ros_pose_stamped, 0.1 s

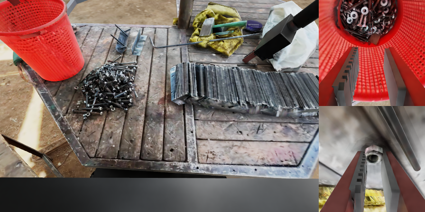R 599 -351 20, 23 31 -92, -80 60 0, 11. L 544 373 249, 19 -1 -98, 63 77 12, 20. Base. Head 0 57. Camera 109 0 417, 55 0 -84, 0 -100 1
right_pose: {position: {x: 0.5991, y: -0.3508, z: 0.0200}, orientation: {x: -0.440, y: 0.876, z: 0.088, w: 0.178}}
right_gripper: {position: 0.0113}
left_pose: {position: {x: 0.5439, y: 0.3733, z: 0.2489}, orientation: {x: 0.341, y: 0.935, z: 0.029, w: 0.090}}
left_gripper: {position: 0.0196}
base: {forward: 0.0000, left: 0.0000, turn_left: 0.000}
head: {pan: 0.000, tilt: 1.001}

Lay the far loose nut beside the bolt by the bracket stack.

right_pose: {position: {x: 0.6019, y: -0.3500, z: 0.0177}, orientation: {x: -0.440, y: 0.876, z: 0.088, w: 0.178}}
right_gripper: {position: 0.0263}
left_pose: {position: {x: 0.5438, y: 0.3734, z: 0.2491}, orientation: {x: 0.341, y: 0.935, z: 0.029, w: 0.090}}
left_gripper: {position: 0.0203}
head: {pan: 0.000, tilt: 0.999}
